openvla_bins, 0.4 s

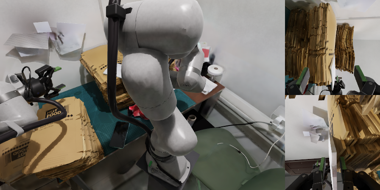R -26 -122 841, -93 -23 28, 4 71 71, 34. L -388 -90 748, 47 -48 75, 9 -81 -58, 91. Camera 795, 0 -69 -72

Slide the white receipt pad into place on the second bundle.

135 130 126 128 128 128 97 128 128 128 128 128 128 254
